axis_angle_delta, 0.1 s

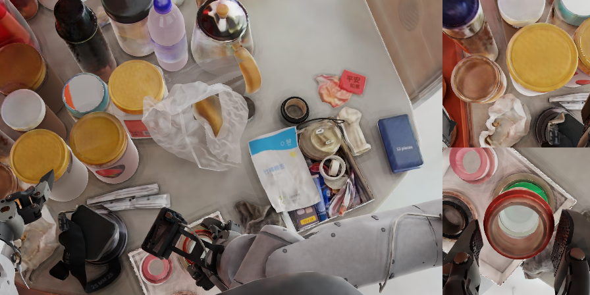R 275 -12 107, 30 31 -90, 71 -71 0, 68. L 456 235 208, 79 -13 -59, -15 -99 0, 121. Camera 190 -16 1019, 25 -8 -96, -31 -95 0

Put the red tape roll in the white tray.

right position: -0.3 -0.2 -1.8; rotation: -0.78 0.61 0.14 0.3; gripper: 4.5
